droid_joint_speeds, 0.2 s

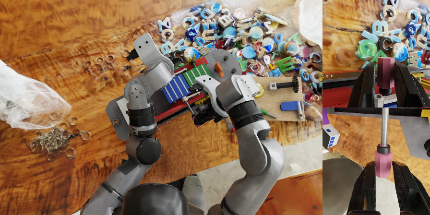R joints -134 -46 129 29 95 78 75, 256 -98 109, -26 43 -87, 43 -75 -50, 18. L joints -104 -17 60 34 -37 61 84, 421 1 121, 57 -9 -82, 45 -80 40, 17. Camera 117 -2 846, 23 1 -97, 4 -100 0

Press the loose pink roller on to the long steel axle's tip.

[0.02, 0.06, 0.02, 0.08, -0.06, -0.01, 0.10, 1.00, 0.03, 0.03, 0.01, 0.04, -0.01, 0.02, -0.03, 1.00]
